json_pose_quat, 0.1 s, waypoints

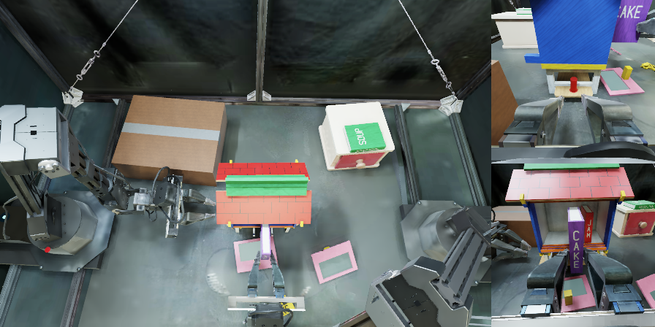R -63 -23 119, 100 3 -1, 3 -100 0, 18. L 58 115 44, 3 -96 -29, -100 -4 2, 22. Camera -154 8 792, 42 3 -91, 3 -100 -1
{"right": {"position": [-0.063, -0.023, 0.119], "rotation": [0.008, -0.709, -0.010, -0.705], "gripper": 0.018}, "left": {"position": [0.058, 0.115, 0.044], "rotation": [0.418, 0.582, -0.555, 0.423], "gripper": 0.022}}

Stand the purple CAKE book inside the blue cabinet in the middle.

{"right": {"position": [-0.056, -0.023, 0.119], "rotation": [0.008, -0.710, -0.009, -0.705], "gripper": 0.000}, "left": {"rotation": [0.416, 0.585, -0.553, 0.424], "gripper": 0.023}}
